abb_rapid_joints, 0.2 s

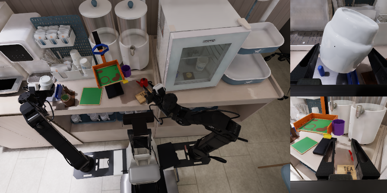R joints 52 88 -39 -49 -22 -1, 292 -60 265, 86 50 0, 50 -86 0, 28. L joints 40 127 -56 -61 -42 6, 466 569 123, 99 -4 -14, -5 -100 -2, 81. Camera -162 -17 917, 51 -4 -86, -10 -100 -2
T_ROB_R: MoveAbsJ [52.3,88.0,-38.6,-49.4,-22.2,-0.7], vmax, fine, tool0;
T_ROB_R: g_MoveTo 28.1;
T_ROB_L: MoveAbsJ [39.9,126.7,-56.5,-61.2,-42.1,5.7], vmax, fine, tool0;
T_ROB_L: g_MoveTo 81.4;

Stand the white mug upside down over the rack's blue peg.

T_ROB_R: g_MoveTo 26.3;
T_ROB_L: MoveAbsJ [42.4,132.1,-61.9,-64.2,-44.8,-0.8], vmax, fine, tool0;
T_ROB_L: g_MoveTo 40.7;
